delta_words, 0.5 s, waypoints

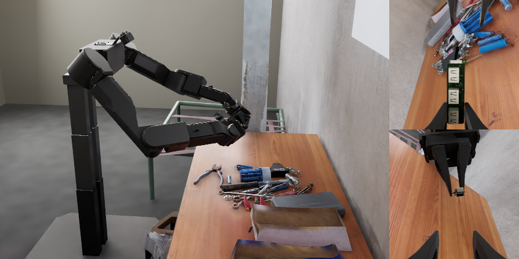R 186 652 1765, 38 21 90, 72 -68 -15, 30. L 227 670 1869, 23 27 -93, -71 71 3, 16. Camera 794, 0 34 94, 100 0 0

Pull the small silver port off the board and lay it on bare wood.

R right 14 down 4 away 26 tipnear 3 ccw 5 tipright 1 open 1 L down 2 away 2 tipaway 0 close 16
